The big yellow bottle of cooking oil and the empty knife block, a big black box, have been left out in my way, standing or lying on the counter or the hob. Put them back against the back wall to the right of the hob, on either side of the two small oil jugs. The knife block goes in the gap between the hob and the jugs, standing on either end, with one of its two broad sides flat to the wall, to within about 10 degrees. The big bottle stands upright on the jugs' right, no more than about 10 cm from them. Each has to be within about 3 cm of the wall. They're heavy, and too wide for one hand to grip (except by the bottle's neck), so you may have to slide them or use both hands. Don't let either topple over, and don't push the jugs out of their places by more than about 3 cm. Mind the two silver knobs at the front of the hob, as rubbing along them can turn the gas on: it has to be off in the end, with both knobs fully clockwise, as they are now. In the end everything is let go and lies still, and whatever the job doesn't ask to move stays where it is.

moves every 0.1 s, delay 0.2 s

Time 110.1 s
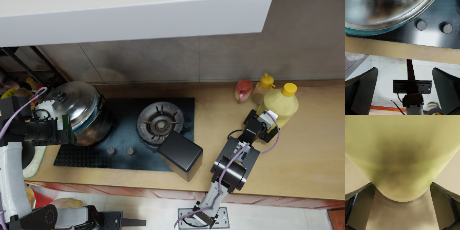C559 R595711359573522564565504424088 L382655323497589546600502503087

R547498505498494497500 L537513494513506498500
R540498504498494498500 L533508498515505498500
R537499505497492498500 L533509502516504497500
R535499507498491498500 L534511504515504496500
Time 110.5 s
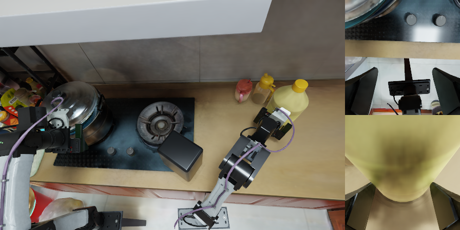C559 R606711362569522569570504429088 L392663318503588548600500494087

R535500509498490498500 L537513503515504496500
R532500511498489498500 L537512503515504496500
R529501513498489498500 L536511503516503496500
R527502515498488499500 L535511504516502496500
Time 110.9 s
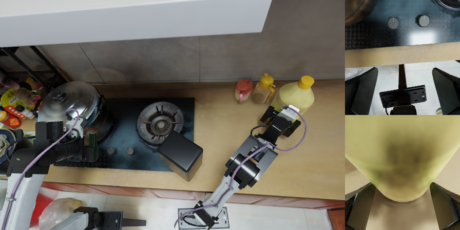C559 R614711365562522575576505435088 L404670315511583555599497484087

R524502517498487499500 L535511505516502495500
R521503519498486499500 L536510505516501495500
R517504520498485499500 L535509506517501494500
R513504522499485499500 L536508506517501494500
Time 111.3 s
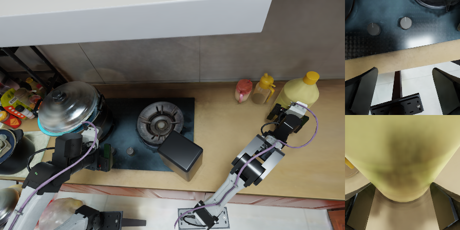C559 R622710370555522581582505443088 L416677312519577561596497474087

R510505524499485500500 L536508506517500493500
R507505525498485500500 L537507506517500492500
R505506526498486500500 L537507507517500492500
R501506528498486500500 L538506507517500491500
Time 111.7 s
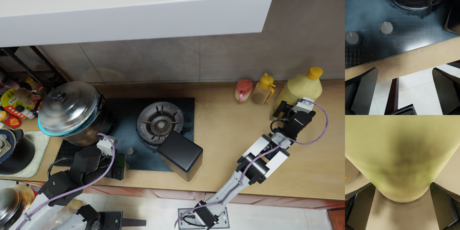C559 R629710376546521586588505452088 L430686308528570566593498463087

R498507529499486501500 L539504507517500491500
R495507529499487501500 L540504507516501490500
R493508530498488501500 L541505507516501490500
R491509530498488501500 L541506506515501490500
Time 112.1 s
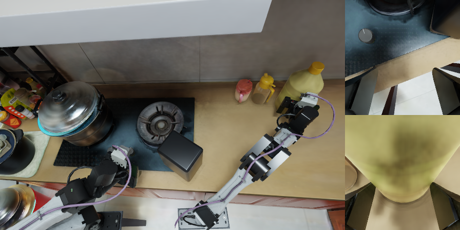C559 R633710382540521589591505459088 L442693305536561570589499455087

R489509531498490501500 L542507505515501490500
R486509531498491501500 L543506505515502489500
R485510530498492501500 L543505504515502488500
R483509530498492501500 L543500504515502487500
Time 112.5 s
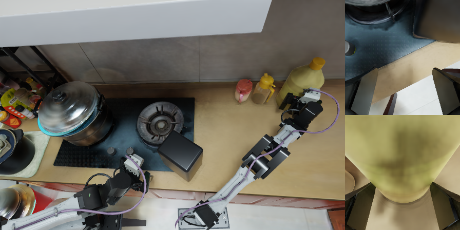C559 R636709388536521591592505462088 L454702302543555572585503448087

R481510528498492501500 L541497505514502487500
R480510526498493501500 L536495505513501488500
R479510524498493501500 L529493505512501489500
R479510522498493500500 L521489505510500491500
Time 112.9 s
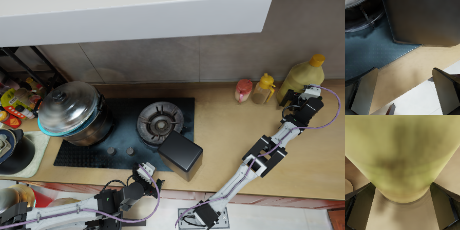C559 R638709392536521591593505463088 L465708301550546573582503443087

R479508522499492500500 L517490505509500492500
R479507522500492499500 L515491504508500493500
R479505522501492499500 L513496503507500495500
R478504521501492498500 L511497502506500496500
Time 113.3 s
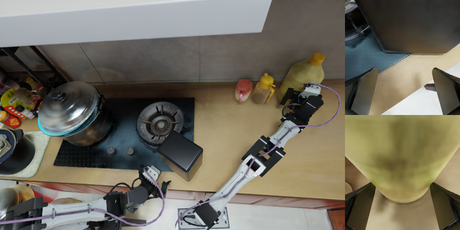C559 R638709394536521591593505462088 L470708301554539575581502441087

R478503521501492498500 L510496502505500496500
R478502522501492498500 L510496502505500496500
R479501523502492498500 L509497501505500496500
R478500522502492498500 L507497501505499496500
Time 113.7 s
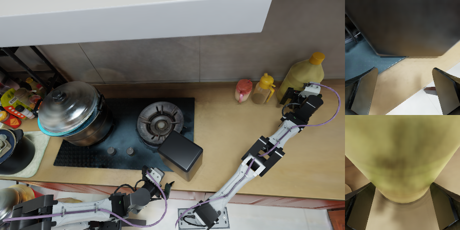C559 R638709394536520591593505463088 L474709300556536575579502439087

R478501521502492497500 L505495502504499497500
R478501521502492497500 L502494503503498497500
R478501521502492497500 L501494503503498497500
R478500521502492497500 L501494503503498498500
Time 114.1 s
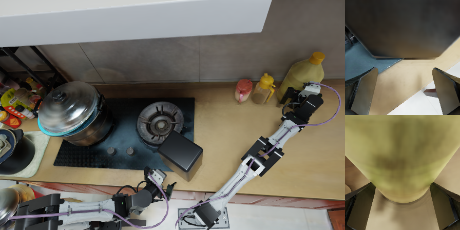C559 R639709395536521591593505463088 L476710300557534575579502439087

R478501521502492497500 L501495503503498498500
R478501521502492497500 L500497502
R478501521502492497500 L500498501
R478501521502492497500
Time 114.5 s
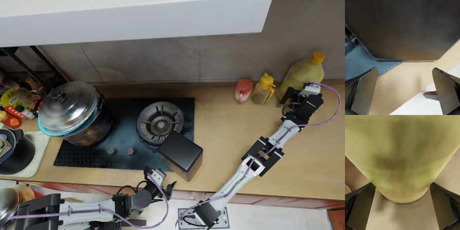C559 R639709395536521591593505463088 L476709300557532576580502440087

R478501521502492497500
R478501521502492497500
R478501521502492497500
R478501521502492497500
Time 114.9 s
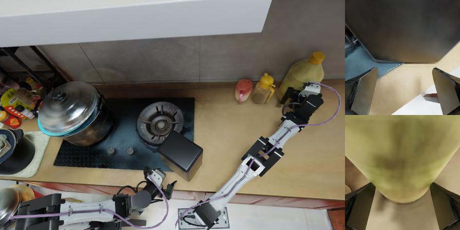C559 R639709395536521591593505463088 L476708301556531577580502440087

R478501521502492497500
R478493516504491495500 L508501505500502499500
R478484511506490493500 L515501511500503497500
R477480498505490493500 L520503516500503497500
R476474486504490495500 L524499520500503496500
R480459476504492494500 L530492520500504494500
R490442470506495491500 L531488518500505493500
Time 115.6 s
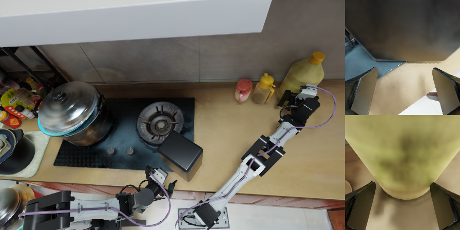C559 R633716393532523592594507466087 L477714304554533577581505441087

R493438467507497490500 L532486516500506493500
R496446462506499491500 L532486515500507494500
R495460460504500492500 L535486517500507495500
R491471461502500494500 L538485520499507495500
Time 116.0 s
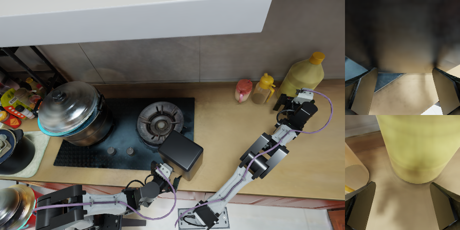C559 R628709386530522593594506468087 L482714308556533576580504440087

R486477464501499495500 L539486522499505495500
R484477465501499495500 L538488523498504496500
R484475464501499494500 L535491522498502497500
R486475463501499494500 L533493522498500498500
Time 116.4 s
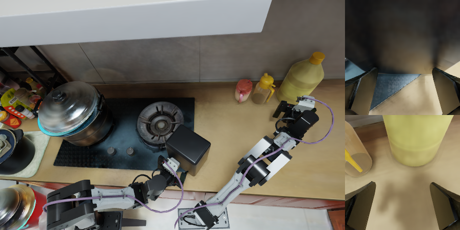C559 R622707372533524591593506464087 L491713314558532575579503438087

R487476462501499494500 L532494522498498499500
R488478461501498494500 L531495523497496499500
R487481461500498495500 L530496523497493499500
R486482461500498496500 L528498523496490499500
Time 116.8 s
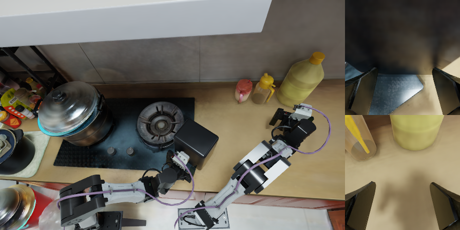C559 R616706361536526590592506462087 L501712319557532575579503439087

R485483461500498496500 L524501523496486500500
R484484461500498496500 L523502522496484501500
R484486462499498496500 L521502522497482501500
R483487463499499496500 L519503522497481502500
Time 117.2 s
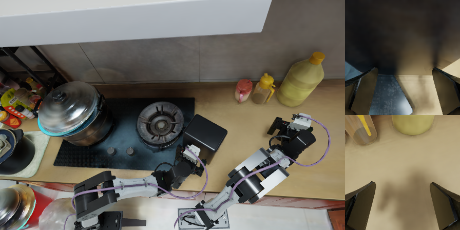C559 R611706349538529588591506459087 L511712325550534580584501446087

R481488464499499497500 L517504523497480502500
R480489465499500497500 L515504524497479502500
R478490467499500498500 L514504524497479502500
R476491469498501498500 L512504524497480502500
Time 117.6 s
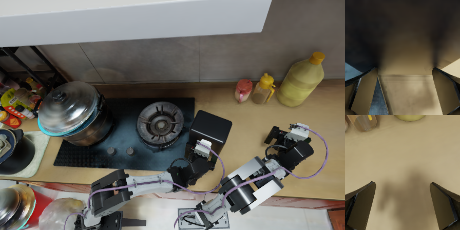C559 R605706339540531586590505456087 L520712329539534586591502458087

R471492473498501499500 L508503519497483501500
R468495474498502499500 L505503514497487501500
R464499476497503501500 L500503502497494503500
R461502479496504502500 L500501493496499503500
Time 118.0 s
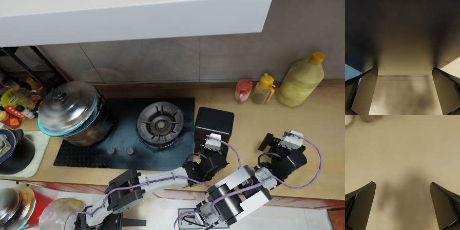C559 R597704330542532585589505454087 L528711335526534590596500472087

R474500486497503501500 L497501493497500503500
R469503490496501503500 L492494487496505502500
R463507489495500504500 L488487480496509502500
R465510489495500505500 L488484481496509501500
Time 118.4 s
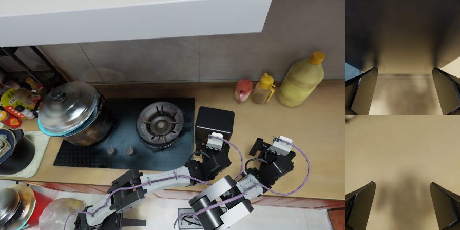C559 R587703325546533583587502451087 L528712334524536590597501474087

R467508490495498505500 L489464483497511496500
R472509490495497504500 L486453484498513493500
R468511489495495505500 L479453483497515495500
R470511489495494505500 L477457485497514495500
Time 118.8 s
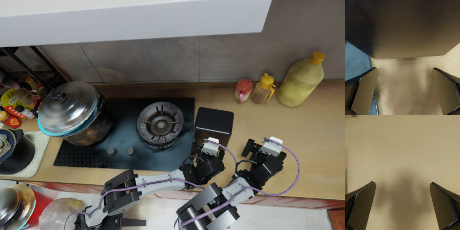C559 R579703324546534582587501451087 L520715329527542587594507467087

R474510490495493504500 L478463486497514496500
R475509491495492504500 L473471487496513498500
R473510491495491504500 L470474488496512500500
R473510491496490504500 L470474487496512500500
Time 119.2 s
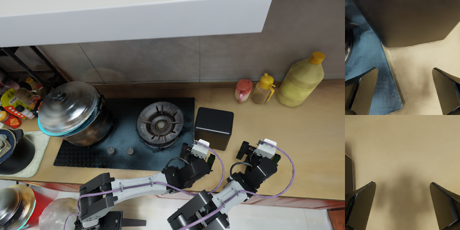C559 R572704321543537582588502453087 L509706322538546581589507455087

R474510490496490504500 L469474485496512500500
R475511490495490504500 L467476484495512500500
R476510489495490504500 L465479483495512502500
R475511489495492505500 L464482482494513503500
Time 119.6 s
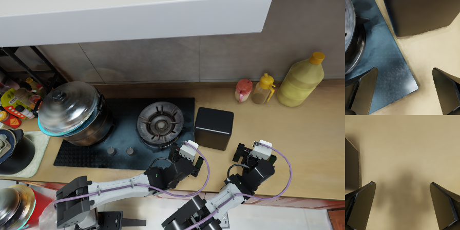C559 R568704320539539584590502457087 L500701319543548576585507448087

R475512489495494505500 L463484480494513503500
R475513488494496506500 L463485479493513503500
R475513489494496506500 L463486479493513504500
R471513491494496505500 L462485478493513503500
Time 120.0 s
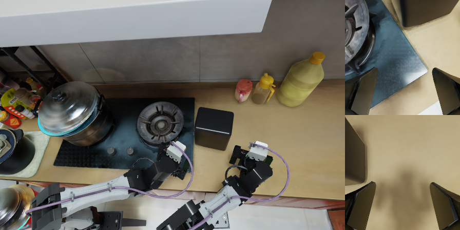C559 R564705318536541584592502460087 L489696316549550571580506440087

R466514493493496505500 L459485476493513503500
R462514494493497506500 L457486475493514503500
R470513493494499506500 L466490478493512503500
R466513494494500506500 L469489480494511502500
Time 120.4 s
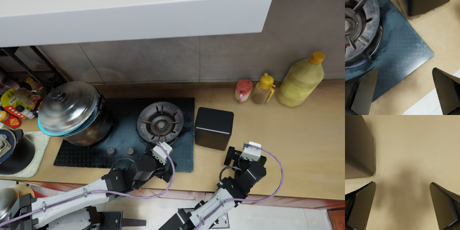C559 R556705318532543584593501464087 L475689312555553565574505433087

R460514497493500506500 L470489481494510502500
R461513498493499505500 L471491482495509501500
R464511498494500504500 L481491488496506500500
R470513497494501504500 L492496491497504499500
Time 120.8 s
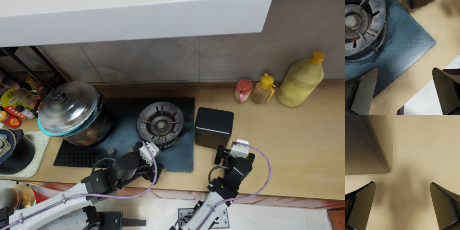C559 R544705321527544586595501470087 L466683310559553561570504429087

R470512497495500503500 L497499494497502499500
R476510497495501503500 L498498496497501499500
R482509496495501502500 L498498496497501499500
R486509495496500502500 L498498496497501499500
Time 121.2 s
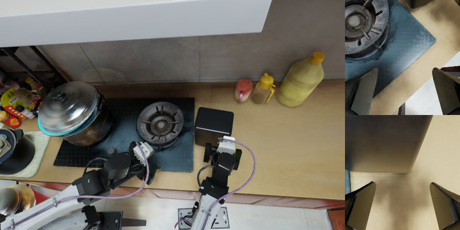C559 R535705324524545586596501473087 L465682309560553560569504428087

R489508495496499502500 L498498496497501499500
R490507495496498501500 L498498496
R490507495496497501500 L499498496
R489507496497497501500 L500497496
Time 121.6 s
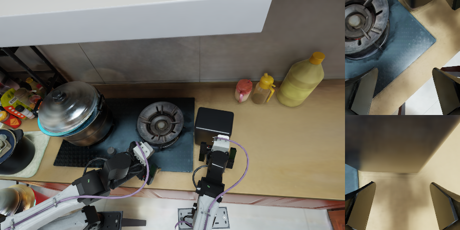C559 R531705325522545586597502474087 L464683309559554560569504428087

R489507496497497501500 L501495497
R490507496497497501500 L501494499
R494506495497498501500 L501493500
R496506495497499501500 L501492501501499497500
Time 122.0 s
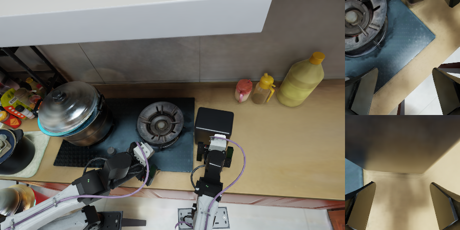C559 R528705326519546587597501478087 L464684308560556558568503427087

R497507495497499501500 L502493501
R497506495497499501500 L501495501
R497506495497499501500 L501497501
R497506495497499501500 L501499501
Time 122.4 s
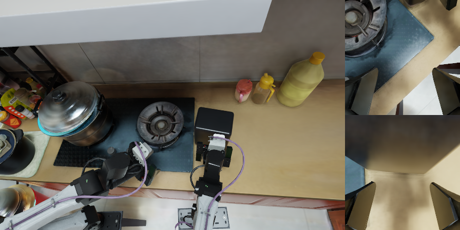C559 R527705326519546587598501478087 L464682308560554558569501428087

R498506495497499501500
R498506495497499501500
R498504496
R499503497
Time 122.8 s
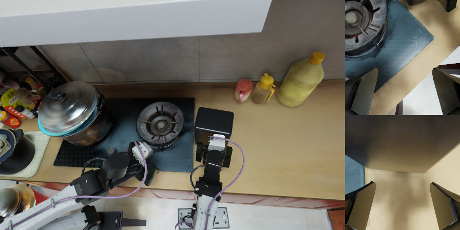C559 R527706326519547586598501478087 L464682308560554558569501428087

R499502499
hold
hold
hold
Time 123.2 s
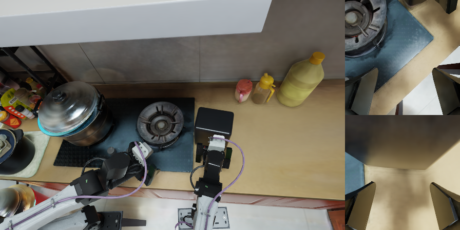C559 R527707325519548586598501478087 L464682308560554558569501428087

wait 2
R499501505501499500500
R499502510502499499500
R499502518505499499500
R498500526507498498500
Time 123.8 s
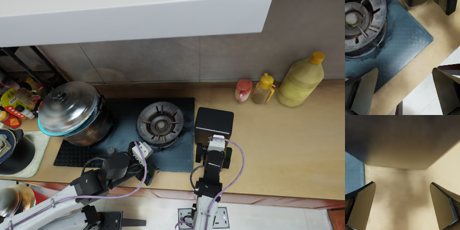C559 R527707325518549586598502478087 L464682308561554559569501428087

R500496533511498498500
R502490538514499498500
R504487543516498498500
R505483547517497497500
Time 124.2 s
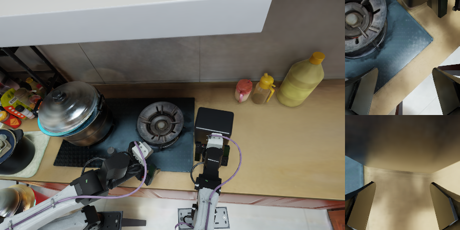C559 R526714330515551585598502481087 L464682308561553559569501428087

R507482551518496498500
R508482554518494498500
R509481557518493498500
R511474561521493497500
